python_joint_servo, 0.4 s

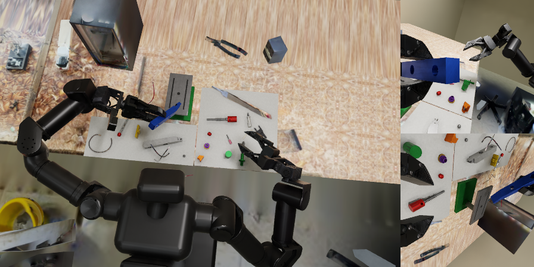R joints 31 -40 -54 -138 -26 12 71, 345 -289 173, 56 71 -42, 80 -33 50, 52. L joints 66 115 64 -100 29 -52 -36, 378 62 228, -7 -93 -37, -37 37 -85, 32. Camera -20 -146 1445, 28 3 -96, 13 -99 0
right.servo_j([0.547, -0.703, -0.934, -2.405, -0.451, 0.217, 1.239])
right.gripper.move(0.052)
left.servo_j([1.160, 2.015, 1.123, -1.750, 0.510, -0.912, -0.623])
left.gripper.move(0.032)

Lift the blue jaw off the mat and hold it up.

right.servo_j([0.511, -0.758, -0.860, -2.420, -0.429, 0.186, 1.200])
left.servo_j([1.204, 2.038, 1.120, -1.769, 0.513, -0.883, -0.536])
left.gripper.move(0.000)
